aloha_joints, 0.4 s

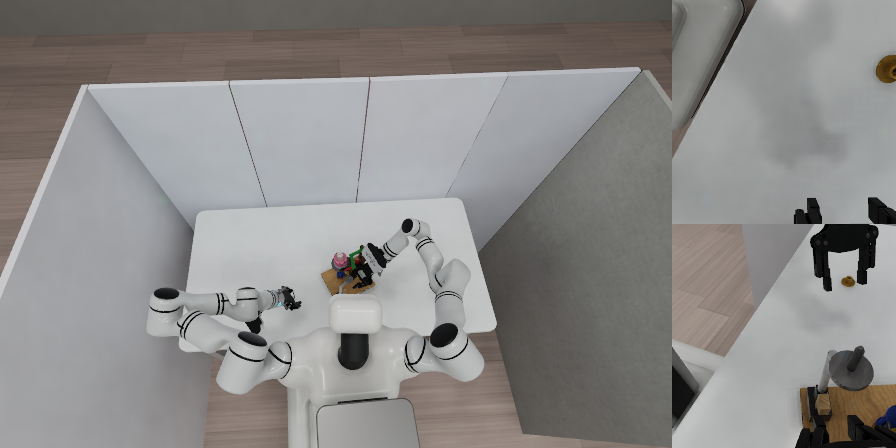R joints 55 103 -106 -36 88 86 253, 312 -55 105, -27 57 -78, 90 43 0, 24. L joints -37 -63 -18 -119 -30 37 -36, 267 169 94, 29 -33 -90, 82 56 7, 48. Camera -120 43 1356, 48 -3 -88, -4 -100 1
[-0.638, -1.099, -0.322, -2.083, -0.525, 0.650, -0.623, 0.77, 0.966, 1.796, -1.857, -0.623, 1.532, 1.499, 4.419, 0.38]

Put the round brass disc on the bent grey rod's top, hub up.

[-0.878, -1.066, -0.232, -1.940, -0.940, 0.702, -0.425, 0.78, 0.966, 1.796, -1.857, -0.624, 1.532, 1.499, 4.419, 0.38]
